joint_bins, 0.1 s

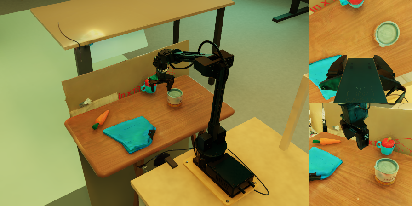R joints -2 -2 22 -4 58 25, 305 -16 126, 18 -6 -98, -42 -91 -2, 55. Camera -501 563 818, 65 -45 -61, -56 -83 0

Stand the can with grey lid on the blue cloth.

114 126 132 131 125 109 255
